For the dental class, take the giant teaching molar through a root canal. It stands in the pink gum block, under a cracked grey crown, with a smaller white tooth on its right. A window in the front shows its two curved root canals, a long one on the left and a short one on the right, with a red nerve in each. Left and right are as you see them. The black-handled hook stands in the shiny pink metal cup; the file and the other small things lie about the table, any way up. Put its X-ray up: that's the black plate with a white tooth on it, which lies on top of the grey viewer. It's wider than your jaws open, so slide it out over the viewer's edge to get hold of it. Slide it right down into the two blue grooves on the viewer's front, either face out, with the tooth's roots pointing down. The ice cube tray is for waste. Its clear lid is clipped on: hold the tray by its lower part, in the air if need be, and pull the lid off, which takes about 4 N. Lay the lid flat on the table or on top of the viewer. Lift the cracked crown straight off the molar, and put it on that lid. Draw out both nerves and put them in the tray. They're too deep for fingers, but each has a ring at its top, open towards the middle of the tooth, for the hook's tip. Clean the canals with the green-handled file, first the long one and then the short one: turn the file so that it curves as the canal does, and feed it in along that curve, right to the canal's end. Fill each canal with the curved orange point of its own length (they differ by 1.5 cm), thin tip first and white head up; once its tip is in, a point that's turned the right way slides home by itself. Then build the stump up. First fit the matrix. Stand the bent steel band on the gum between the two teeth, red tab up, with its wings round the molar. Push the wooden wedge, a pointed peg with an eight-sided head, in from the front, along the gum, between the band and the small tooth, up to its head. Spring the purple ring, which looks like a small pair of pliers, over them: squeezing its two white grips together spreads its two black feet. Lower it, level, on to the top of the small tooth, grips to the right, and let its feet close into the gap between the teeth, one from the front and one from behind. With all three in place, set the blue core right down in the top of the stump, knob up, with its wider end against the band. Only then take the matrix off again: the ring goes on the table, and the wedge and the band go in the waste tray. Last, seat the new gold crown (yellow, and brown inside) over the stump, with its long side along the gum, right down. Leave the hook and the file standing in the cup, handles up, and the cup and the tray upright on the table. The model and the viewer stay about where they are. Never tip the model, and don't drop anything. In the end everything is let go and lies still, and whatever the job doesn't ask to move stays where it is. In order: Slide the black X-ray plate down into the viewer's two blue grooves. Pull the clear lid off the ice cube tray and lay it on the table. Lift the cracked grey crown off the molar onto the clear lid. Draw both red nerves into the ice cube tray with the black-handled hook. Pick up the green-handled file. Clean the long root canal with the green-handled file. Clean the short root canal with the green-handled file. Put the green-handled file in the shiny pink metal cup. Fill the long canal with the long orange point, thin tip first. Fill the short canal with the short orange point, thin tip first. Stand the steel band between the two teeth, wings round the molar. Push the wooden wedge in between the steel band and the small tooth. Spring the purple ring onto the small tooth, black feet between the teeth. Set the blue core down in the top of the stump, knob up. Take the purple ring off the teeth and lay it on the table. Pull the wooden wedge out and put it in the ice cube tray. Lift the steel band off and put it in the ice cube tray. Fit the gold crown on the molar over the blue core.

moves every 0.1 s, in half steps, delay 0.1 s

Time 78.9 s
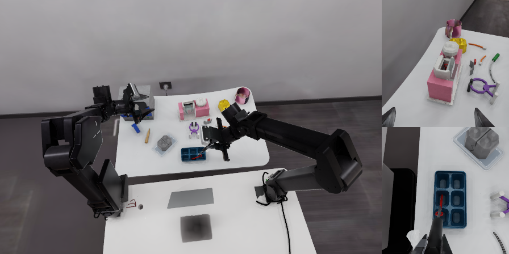C562 R514697332437578495491499600011 L455683374583536541544501410067

R521514506500502520490
R501508506501502512490
R479500506503500506490
R470494503502500502490
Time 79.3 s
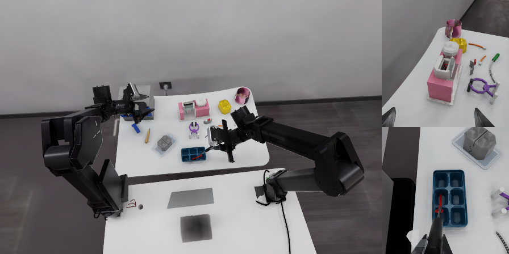C562 R515700332432573495491499600011 L455683374583536541544501410067

R472492501
R478472500500502500490
R484454500
R489452505
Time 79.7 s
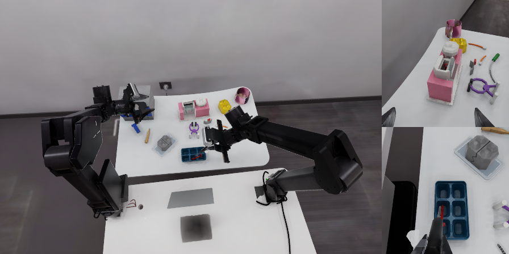C562 R511695331431573494491499600011 L455683374583536541544501410067

R491462505500502502490
R496480504
R498490502
R500496502
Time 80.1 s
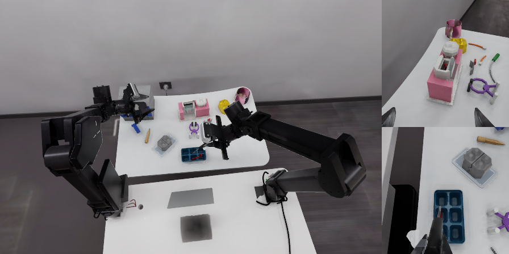C562 R510691331431572494491499600011 L455683374583536541544501410067

R500496504
R500496504
R498494504
R498496502
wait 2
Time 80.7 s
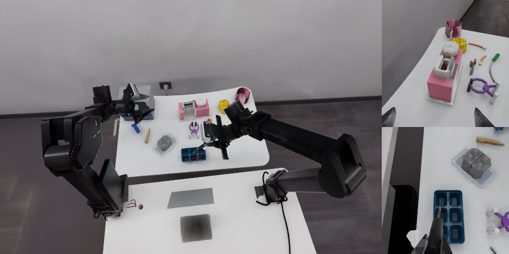C562 R510691332431572495491499600011 L455683374583536541544501410067

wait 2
R499496514502500496490
R497494528505500492490
R491486551507500487490
R487484565510500483490
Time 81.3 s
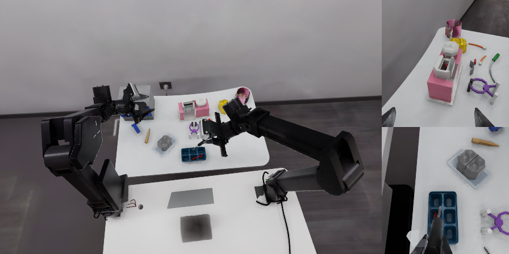C562 R508689337433574496492497600011 L455683374583536541544501410067

R481478589512498481490
R479474604514498477490
R481478613515496475490
R484484615515494473490
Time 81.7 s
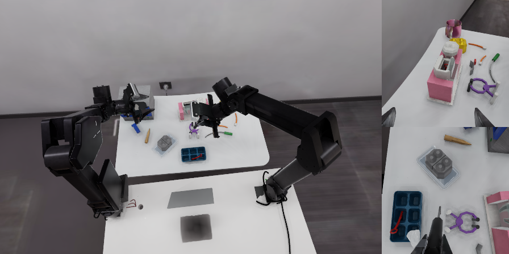C562 R502682357442581503490489599011 L455683374583536541544501410067

R491496614513494473490
R495500612511494471490
R498506596509494475490
R504512577508494479490
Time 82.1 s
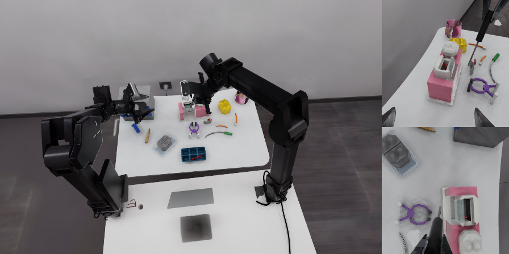C562 R499681380454589509485482597011 L455683374583536541544501410067

R503510551506496484490
R501504534505498490490
R500502516
R504502504
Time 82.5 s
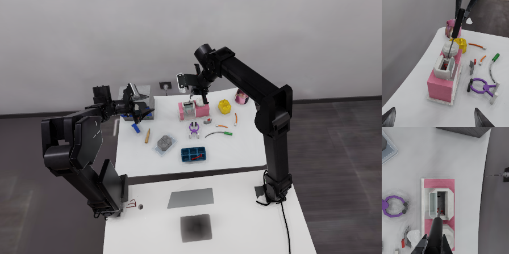C562 R498681388459590512482480596011 L455683374583536541544501410067

R506504499
R506504501
R504504500
R504504498
R504502500
hold
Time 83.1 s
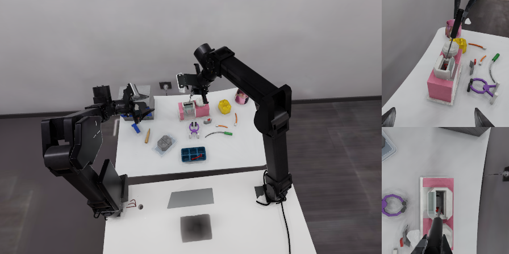C562 R498682388460591511482480596011 L455683374583536541544501410067

hold
hold
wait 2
R498514504
R495528508
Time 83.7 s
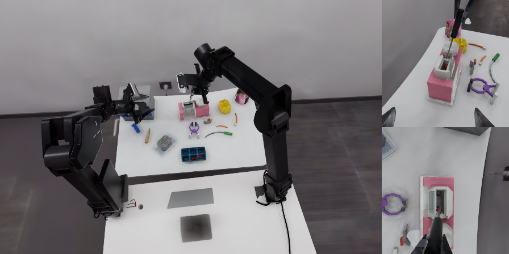C562 R499682388460591511482480596011 L455683374583536541544501410067

R493538507
R491540507
R491532505
R491528505
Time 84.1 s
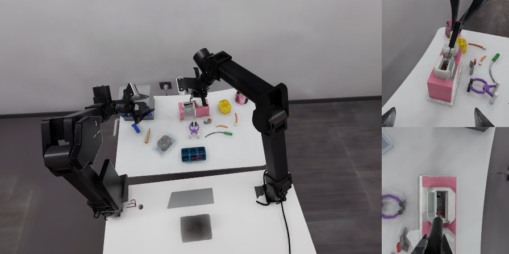C562 R498690389461591511482481596011 L455683374583536541544501410067

R494518501
R496514500500498500490
R496506500
R496504500
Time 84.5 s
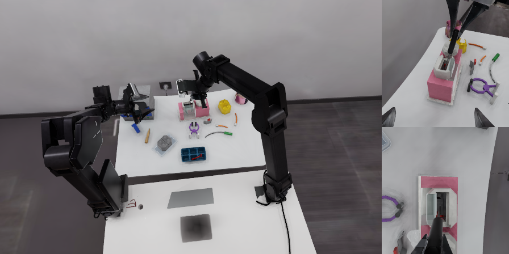C562 R498693389461591510481481596011 L455683374583536541544501410067

R496500500
R496498500
R496498500
R496498500
R496498500
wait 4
R506498501
R512496499
R514494499
R514490499
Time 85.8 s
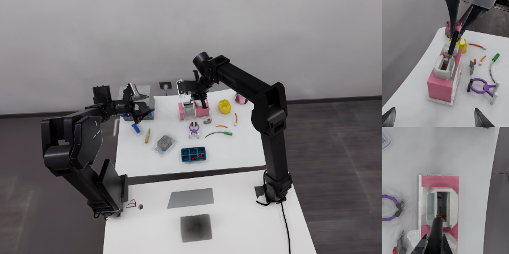C562 R498693389461591510481481596011 L455683374583536541544501410067

R508492499
R506496497
R505496494
R505498494498500498490
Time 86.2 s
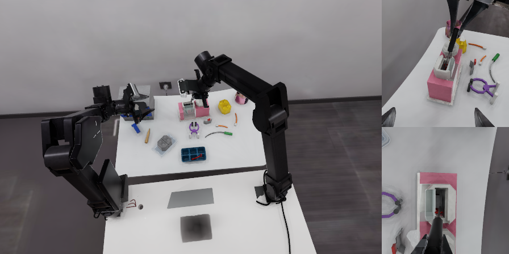C562 R499692390461591511481480596011 L455683374583536541544501410067

R503494494498502496490
R503490494
R499488494499502494490
R498486496499502492490
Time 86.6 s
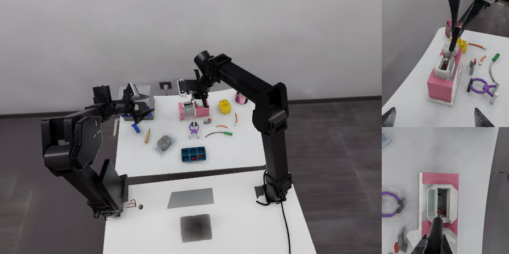C562 R499690389462592510480481596011 L455683374583536541544501410067

R494488495499502490490
R495494493497502488490
R493492491497504486490
R491488491499504486490
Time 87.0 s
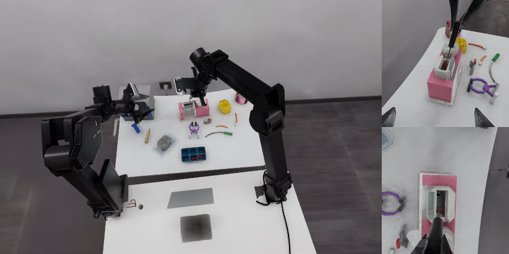C562 R497687388467594511479481596011 L455683374583536541544501410067

R489488491499502486490
R489488493499502486490
R489486493499504486490
R486482495501504488490
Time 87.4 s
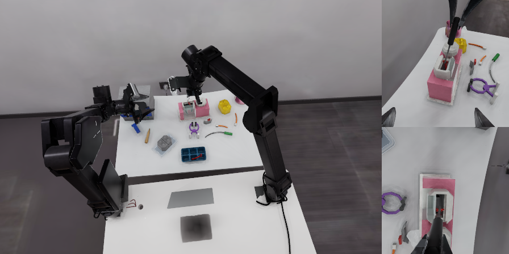C562 R493682388473595513478481596011 L455683374583536541544501410067

R496472496507502493490
R506466499510502497490
R514456497516502500490
R515446491520502502490
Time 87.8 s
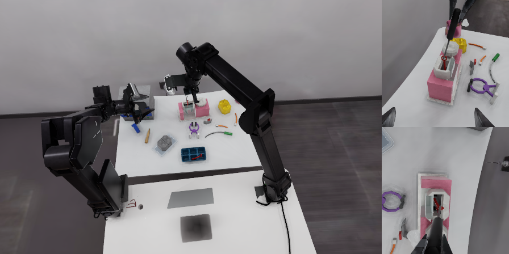C562 R492678387475595516477478595011 L455683374583536541544501410067

R511456489518502502490
R509470491514502501490
R506486497508502499490
R504494502
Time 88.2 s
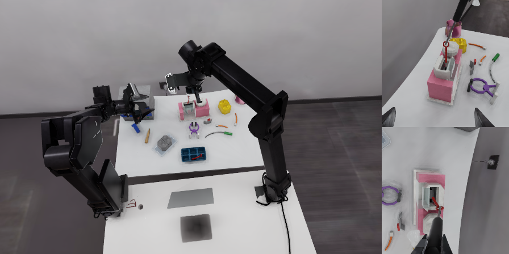C562 R494670384474593525477469592011 L455683374583536541544501410067

R502498504
R502498502
R502498502
R502498502
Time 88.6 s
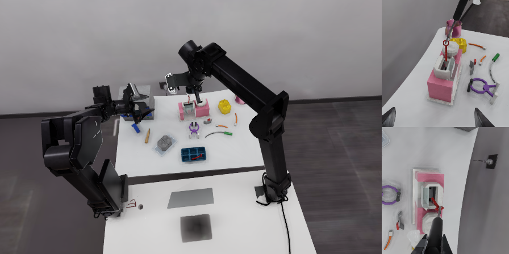C562 R494670384474593526477468592011 L455683374583536541544501410067

R502498502
hold
hold
hold
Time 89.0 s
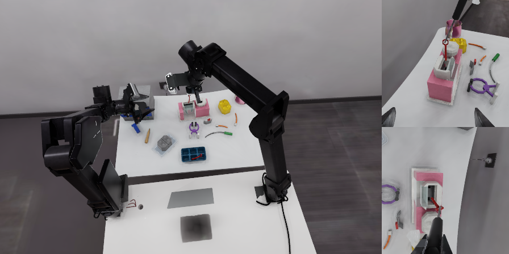C562 R494670385475593527478468592011 L455683374583536541544501410067

hold
R502492480494502499490
R504484462488502499490
R505478434482504500490
R504476418480506502490
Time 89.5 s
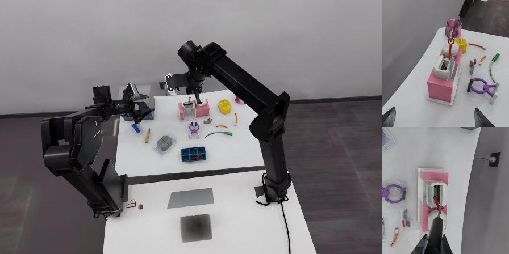C562 R495668379476594523480472594011 L455683374583536541544501410067

R501486406478506504490
R500500403478506504490
R499522405478506502490
R497538409478504502490
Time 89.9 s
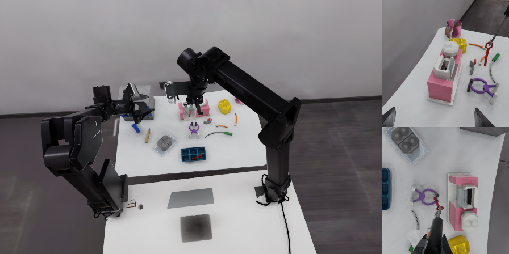C562 R496666361475596512483483597011 L455683374583536541544501410067

R496552417479504504490
R498560423481506504490
R497562433484504502490
R496564437484504502490
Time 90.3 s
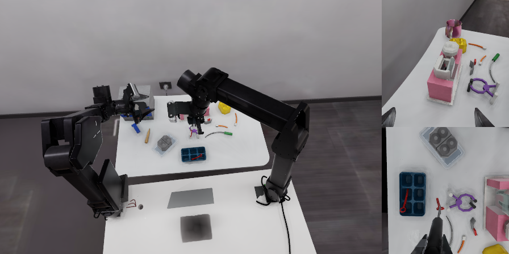C562 R497678346476597502486494599011 L455683374583536541544501410067

R500552456488502501490
R505538472492500499490
R503518488
R501508494
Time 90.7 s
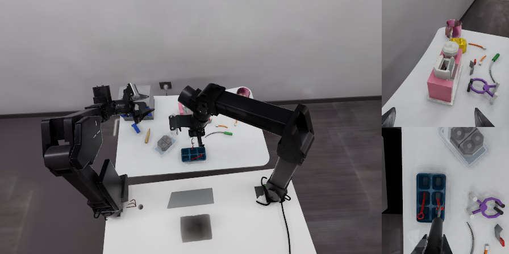C562 R498686340477597498487499599011 L455683374583536541544501410067

R496502496
R498502496
R498502496
R498502496
R500502496
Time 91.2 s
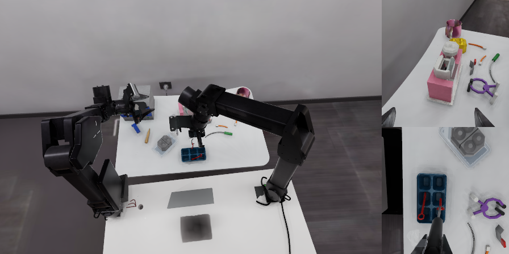C562 R497685340476597497487499599011 L455683374583536541544501410067

hold
hold
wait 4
R498518502
R495532506
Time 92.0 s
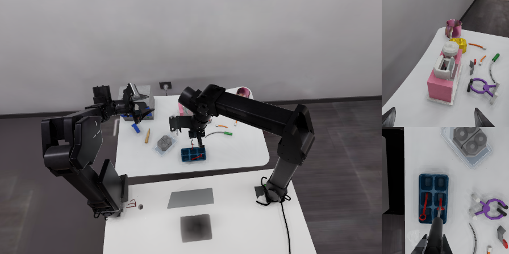C562 R498686339476597496486500599011 L455683374583536541544501410067

R495544506
R495544506502502504490
R495534506501500506490
R493522505501498508490
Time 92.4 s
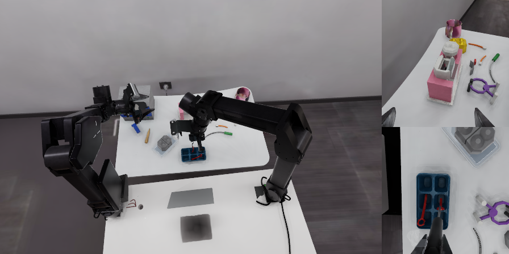C562 R498695339476597496487501599011 L455683374583536541544501410067

R503510506502498516490
R514504503502498522490
R517496508501498526490
R517494508501496528490
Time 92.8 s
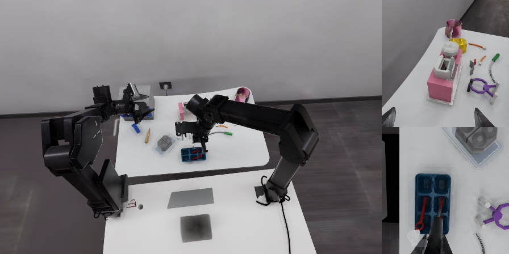C562 R501697339468595495487501599011 L455683374583536541544501410067

R518498506501496526490
R518500506501496526490
R518500506501496526490
R519502506501498526490
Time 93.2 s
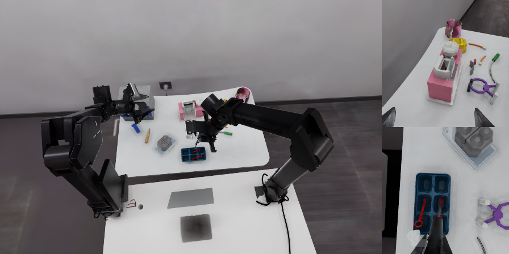C562 R506699340453588493487501599011 L455683374583536541544501410067

R518502506503498526490
R518502506503496526490
R518504506503496526490
R518506504501496526490
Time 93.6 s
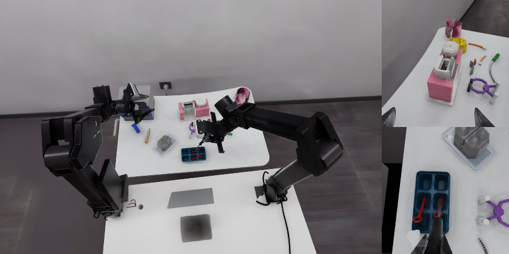C562 R511701340441580492487500599011 L455683374583536541544501410067

R518508504500498524490
R518510506500500520490
R495506506503500512490
R476500504503500506490
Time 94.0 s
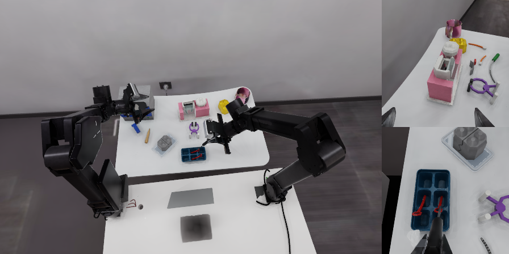C562 R514704341432573492488499599011 L455683374583536541544501410067

R468494499
R472492495498502500490
R480472498
R486454501
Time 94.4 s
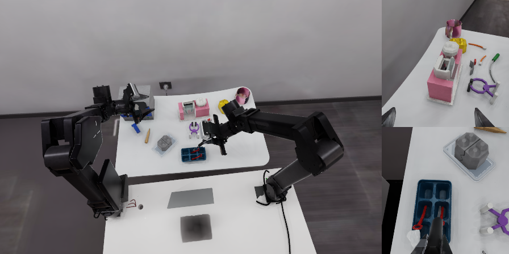C562 R509702339432572491487500599011 L455683374583536541544501410067

R490454501
R492462503502500500490
R496482502
R498492502
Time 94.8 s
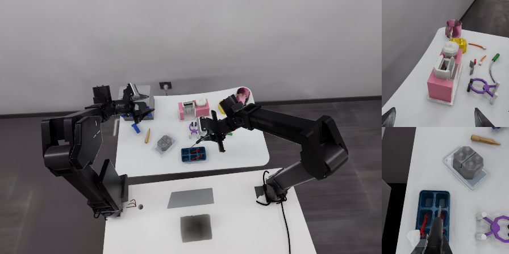C562 R507695340431572491487499599011 L455683374583536541544501410067

hold
hold
R500498504
R500496502
hold
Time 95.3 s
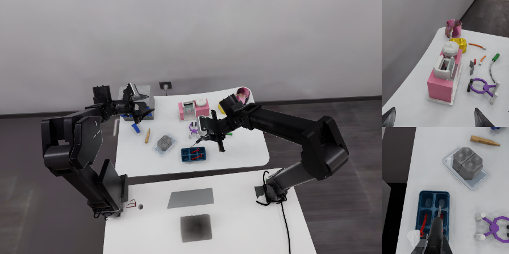C562 R507695340431572492487499599011 L455683374583536541544501410067

hold
hold
hold
R507500515502510502490
R513500527502522502490
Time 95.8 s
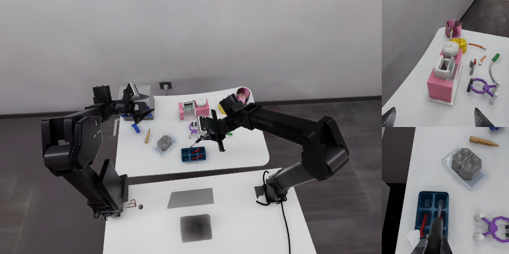C562 R507694340431572493488499599011 L455683374583536541544501410067

R528500545504538502490
R537500556506548503490
R549500571508562505490
R558498582507574507490
